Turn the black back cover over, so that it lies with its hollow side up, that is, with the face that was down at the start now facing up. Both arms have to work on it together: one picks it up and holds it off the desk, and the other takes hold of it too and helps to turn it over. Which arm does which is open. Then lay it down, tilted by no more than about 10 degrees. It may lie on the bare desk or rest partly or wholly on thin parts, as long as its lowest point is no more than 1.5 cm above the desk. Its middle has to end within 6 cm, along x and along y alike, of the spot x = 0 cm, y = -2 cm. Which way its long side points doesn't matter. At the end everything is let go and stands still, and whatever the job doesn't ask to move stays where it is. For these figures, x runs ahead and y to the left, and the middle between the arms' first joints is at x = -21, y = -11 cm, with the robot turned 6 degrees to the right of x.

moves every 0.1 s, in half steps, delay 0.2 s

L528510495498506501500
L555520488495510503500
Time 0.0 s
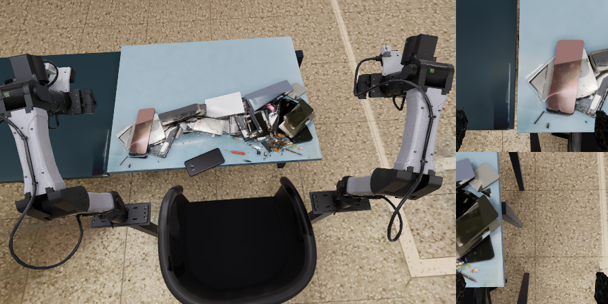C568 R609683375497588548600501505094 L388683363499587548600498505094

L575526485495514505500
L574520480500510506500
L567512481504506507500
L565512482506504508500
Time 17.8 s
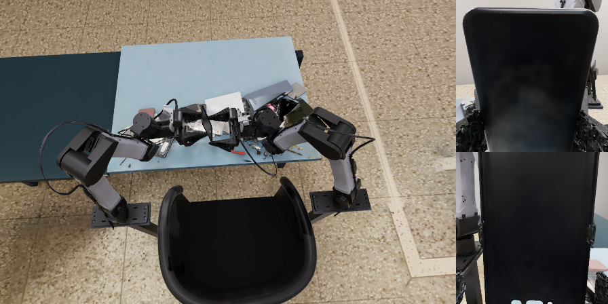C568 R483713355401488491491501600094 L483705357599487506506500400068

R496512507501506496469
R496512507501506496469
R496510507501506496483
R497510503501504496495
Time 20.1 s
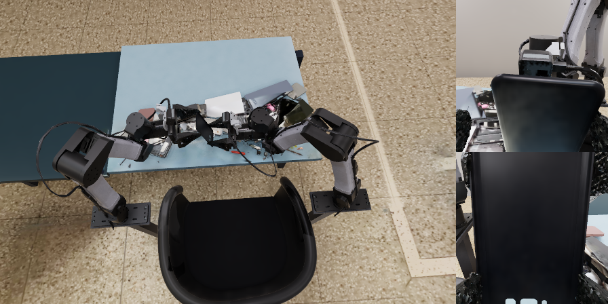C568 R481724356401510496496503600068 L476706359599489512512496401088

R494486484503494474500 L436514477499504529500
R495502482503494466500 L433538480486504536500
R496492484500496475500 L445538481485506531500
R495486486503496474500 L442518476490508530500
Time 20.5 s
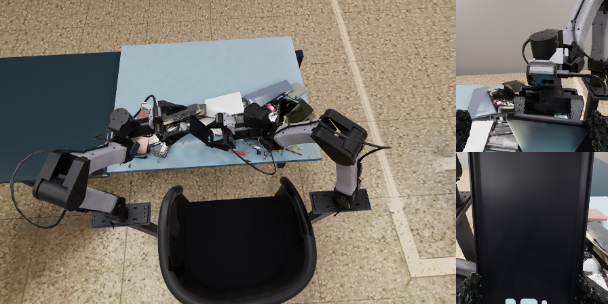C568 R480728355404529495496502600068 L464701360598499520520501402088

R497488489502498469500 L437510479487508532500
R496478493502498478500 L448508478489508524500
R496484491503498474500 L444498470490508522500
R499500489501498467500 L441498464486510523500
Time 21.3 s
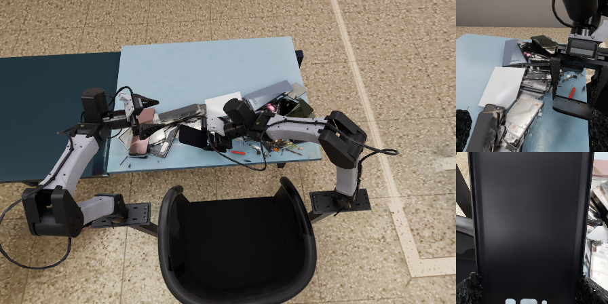C568 R478731353420559496494498600068 L445698363591528530531503405088

R500534492495502465500 L477492471491510504500
R505540491496502460500 L501514465486514496500
R498544493496502453500 L505510474489512493500
R501550490497502449500 L505504481494512492500
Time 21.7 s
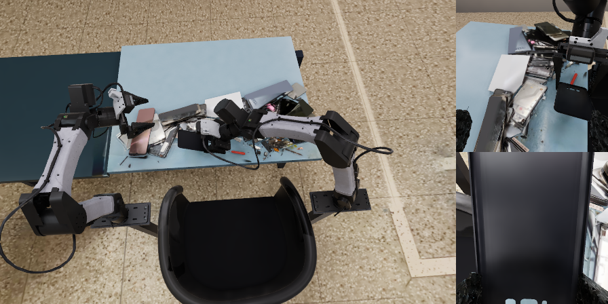C568 R478736353433575497494498600068 L439695361588536531532504405088

R509556490496504447500 L506500485494510490500
R517562490494506445500 L506496487496510491500
R521564491495506443500 L505488489499508489500
R525562492494506445500 L506484491501506490500
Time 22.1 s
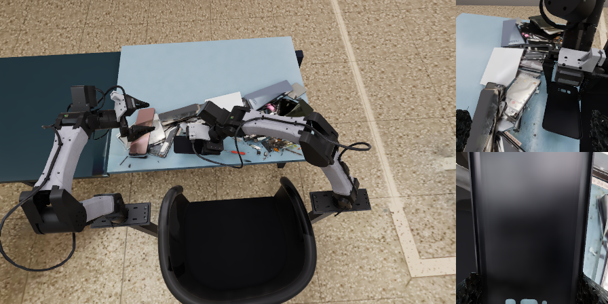C568 R475743353454589499492497600068 L439698360588538528530501405088

R527548491495506457500 L505482495502504492500
R530540487493506471500 L505486497502504494500
R526532488492508483500 L502490499
R512528493493508494500 L500496500
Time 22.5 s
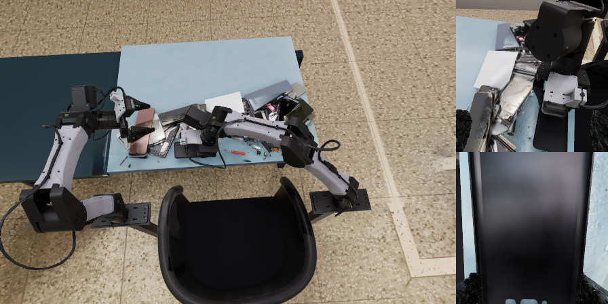C568 R477751353474597500491497600068 L439696359590534526528500404088

R503526495492508498500
R502530492492506498500
R500534492492506500500
R500536492492506500500
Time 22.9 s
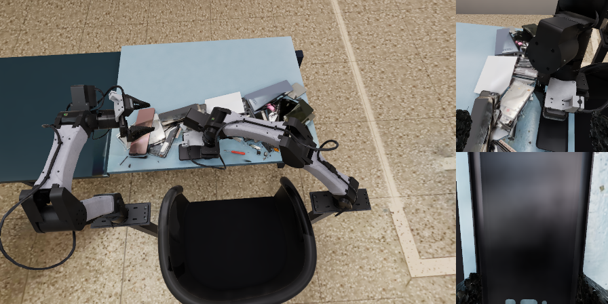C568 R479751353477597501491497600068 L440696359591533526527501404088

R500538494492506500500
R491534495493506502500
R488528497495508505500
R488526497495508505500
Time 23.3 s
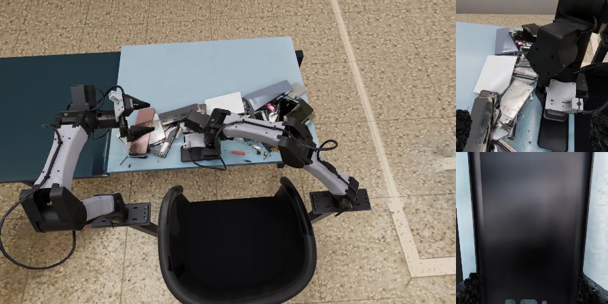C568 R480754352480598500491499600068 L440696359591533525527501404088

R488522497495506505500
R488518497494506507500
R488518497495506505500
R489518495495508505500
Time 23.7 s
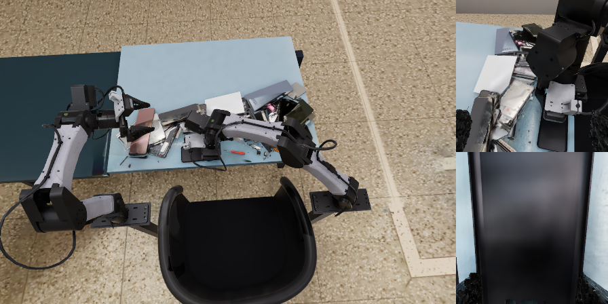C568 R480755352480598500491498600068 L440696359591533525527501404088

R491514495495506505500
R493512494493506504500
R495512495493506502500
R497506497498502501514
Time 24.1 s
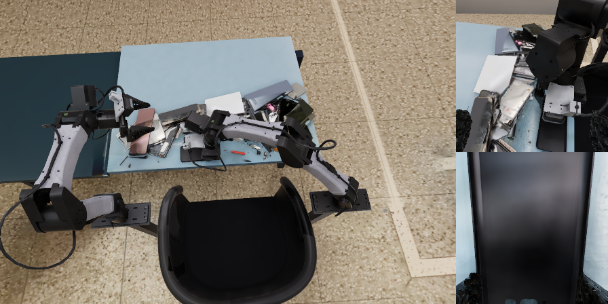C568 R479756352479598500492498600068 L440696359591533525527501404088

R502500501500500500508
R502496499500500500512
R504494499499500498506
R506462500499500498505
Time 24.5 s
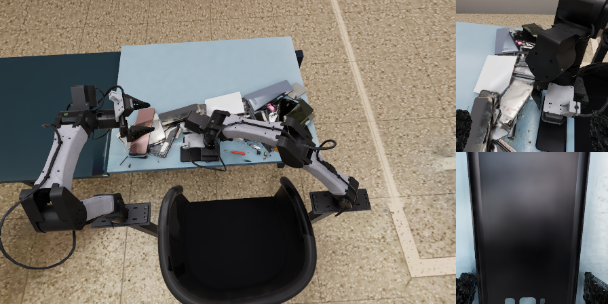C568 R479756353478598500492498600079 L440696359591533525527501404088

R511432499
R518406501
R531396500
R552394500
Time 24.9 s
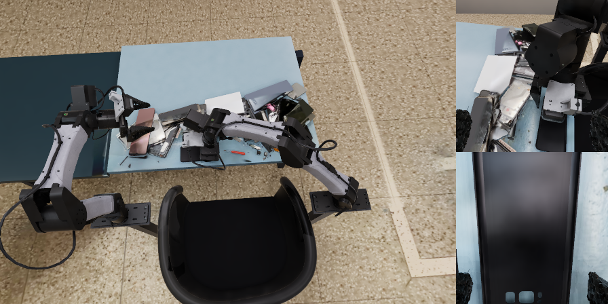C568 R478750353477597501492497600084 L440696359591533525527501404088

R560380500
R569368504
R578360511503500505500
R564390509
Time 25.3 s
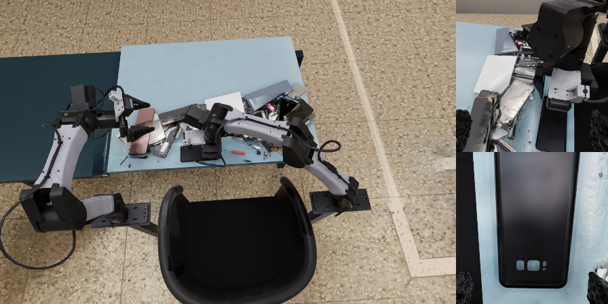C568 R483742352481598499491499600084 L440696359591533525527501404088

R549428503
R532460498
R526474495
R524472496
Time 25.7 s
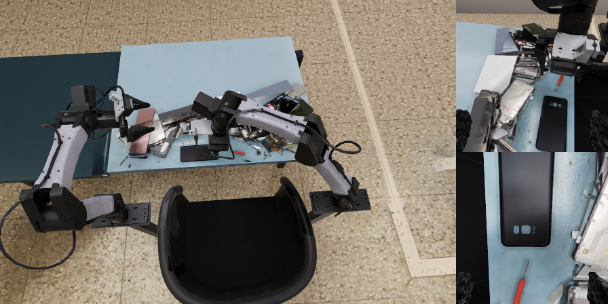C568 R488732354478598501491497600084 L439696359591533526527501404088

R522472496
R519472499
R515472500
R508476502
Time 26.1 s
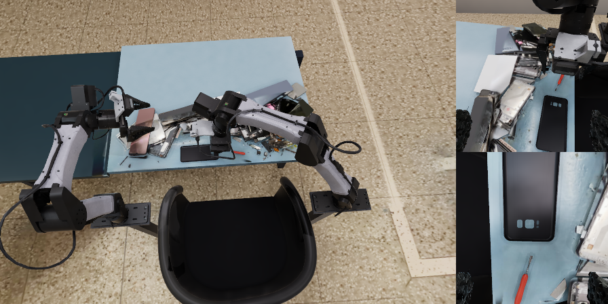C568 R490731353480598500491498600084 L439696359591533526527501404088

R502488501
hold
R496506499
R496504499
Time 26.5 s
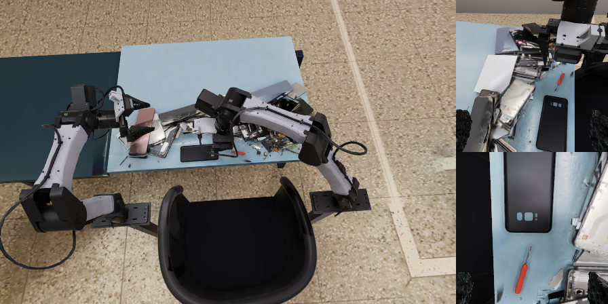C568 R491728353479598501491497600084 L439696359591533526527501404088

R496504499
R496504499
R496504499
R496504499
R496504499
R496504499
R496504499
R496504499
R496504499
R498504501
R498504499
R498504499
R498504499
R500504500
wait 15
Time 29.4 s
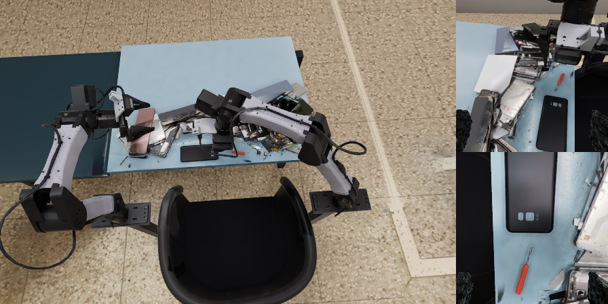C568 R491728353479598500491498600084 L439696359591533526527501404088

hold
hold
hold
hold
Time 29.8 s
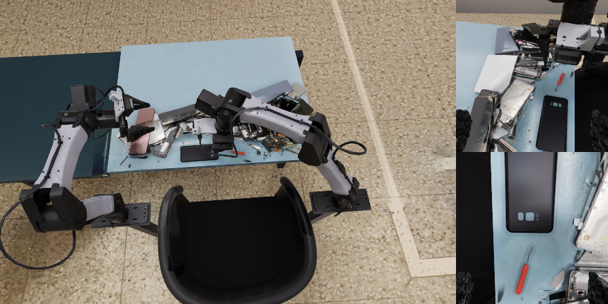C568 R491728353479598500491498600084 L439696359591533526527501404088

hold
hold
hold
hold
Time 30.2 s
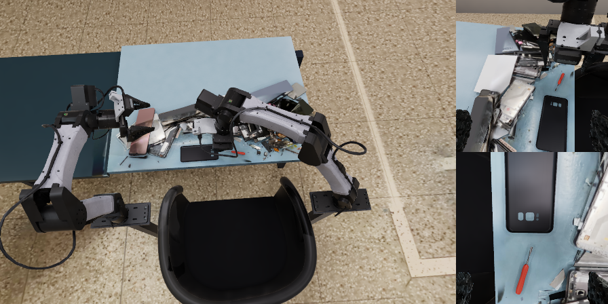C568 R491728353479598500491498600084 L439696359591533526527501404088

hold
hold
hold
hold
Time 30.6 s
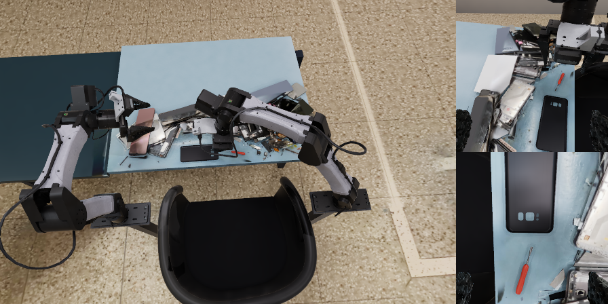C568 R491728353479598500491498600084 L439696359591533526527501404088

done
